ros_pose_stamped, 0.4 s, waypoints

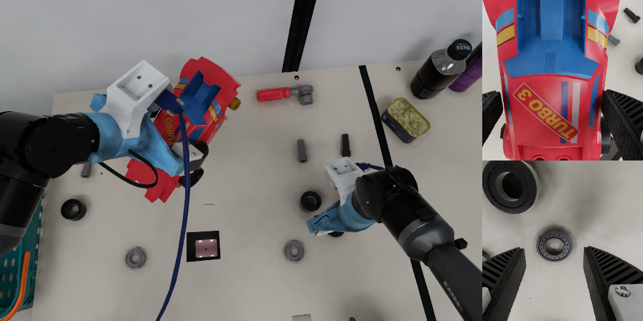R 252 -248 42, -2 -1 -100, 16 -99 0, 55. L 409 41 228, 39 -44 -81, -73 -68 2, 94. Camera 169 -44 723, 33 -3 -94, -11 -99 -1
right_pose: {position: {x: 0.2520, y: -0.2479, z: 0.0420}, orientation: {x: 0.997, y: 0.080, z: -0.011, w: 0.002}}
right_gripper: {position: 0.0550}
left_pose: {position: {x: 0.4094, y: 0.0405, z: 0.2280}, orientation: {x: 0.873, y: -0.378, z: 0.280, w: 0.131}}
left_gripper: {position: 0.0939}

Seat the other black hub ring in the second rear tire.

right_pose: {position: {x: 0.2471, y: -0.2475, z: 0.0164}, orientation: {x: 0.997, y: 0.079, z: -0.015, w: 0.002}}
right_gripper: {position: 0.0549}
left_pose: {position: {x: 0.4094, y: 0.0405, z: 0.2283}, orientation: {x: 0.872, y: -0.378, z: 0.281, w: 0.131}}
left_gripper: {position: 0.0540}
